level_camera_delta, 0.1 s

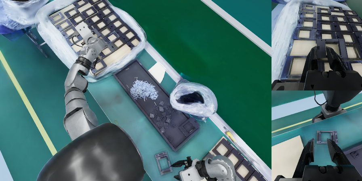R 153 609 -131, -68 70 -22, -30 1 95, 34. L -252 604 487, -47 57 67, 77 -9 63, 24. Camera 663, 0 95 31, 100 0 0

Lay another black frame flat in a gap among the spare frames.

R500500500500500500501 L501508499500501500488
